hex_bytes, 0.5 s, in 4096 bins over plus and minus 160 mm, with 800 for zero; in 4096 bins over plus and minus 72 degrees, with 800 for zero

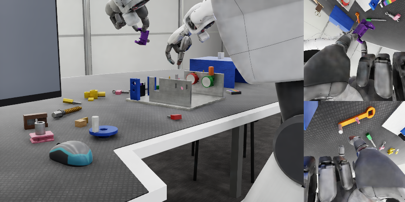R 102 153 1581, -1 100 -2, 58 -1 -82, 24, tips -51 -80 195, -48 -111 195, -28 -79 94, -8 -80 88, 11 -86 81. L -36 9 1215, 38 76 52, -78 -3 63, 14, tips -46 87 187, -46 113 190, -26 85 90, -5 87 85, 13 92 75. Camera 251, 0 20 98, 100 0 0

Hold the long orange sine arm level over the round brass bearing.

81A7EE85F80480B802B91800800800800800800800800800800800800800800800800800800800800800F73800800800800800800800800800800800800800800800
